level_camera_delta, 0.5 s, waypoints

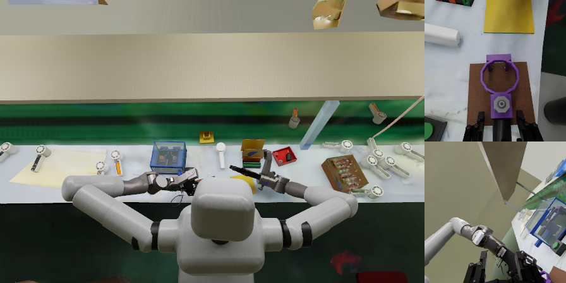R 103 1059 491, -93 -29 20, -14 83 55, 42. L -81 1190 439, 66 73 18, 26 0 -97, 48. Camera 1234, 0 85 52, 100 0 0

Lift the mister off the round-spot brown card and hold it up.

R500500500500500500499 L516518503500500500500
